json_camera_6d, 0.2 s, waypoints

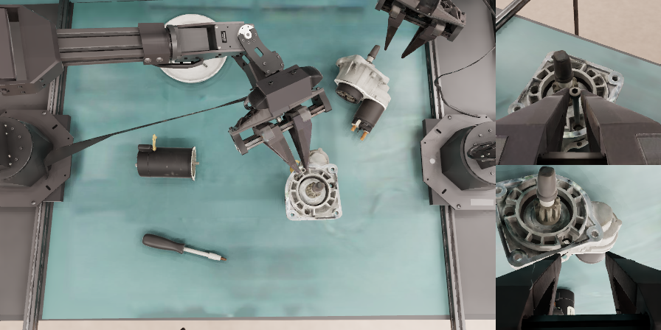R 293 -231 738, -21 55 81, 91 42 -6, 31. L 82 0 586, 43 87 24, -89 45 -8, 7. Camera 799, 2 -19 -98
{"right": {"position": [0.293, -0.231, 0.738], "rotation": [0.371, -0.721, 0.585, 0.905, 0.421, -0.055], "gripper": 0.031}, "left": {"position": [0.082, 0.000, 0.586], "rotation": [0.180, 0.173, -0.968, -0.887, 0.455, -0.084], "gripper": 0.007}}

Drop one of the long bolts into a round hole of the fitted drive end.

{"right": {"position": [0.279, -0.248, 0.762], "rotation": [0.396, -0.633, 0.665, 0.839, 0.544, 0.018], "gripper": 0.031}, "left": {"position": [0.082, 0.000, 0.586], "rotation": [0.181, 0.173, -0.968, -0.887, 0.455, -0.084], "gripper": 0.000}}
